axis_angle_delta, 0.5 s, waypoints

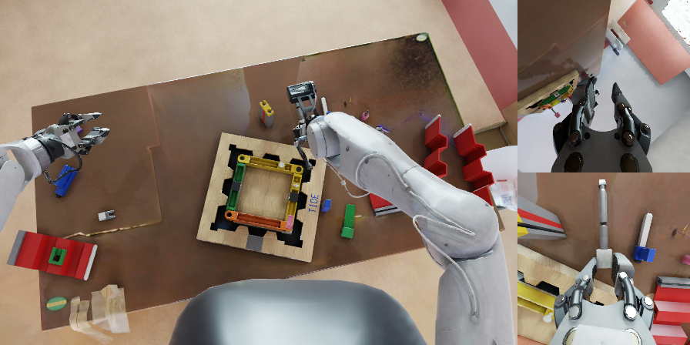R 607 -97 40, 47 15 -87, 31 -95 1, 27. L 543 411 172, 69 -53 -50, 70 29 65, 26. Camera 190 16 1005, 28 1 -96, 4 -100 0

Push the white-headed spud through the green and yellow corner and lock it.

right position: -13.7 -10.3 1.9; rotation: 0.73 -0.67 -0.11 0.5; gripper: 0.0
left position: 0.0 0.0 0.0; rotation: 0.77 0.10 -0.63 0.1; gripper: 2.6
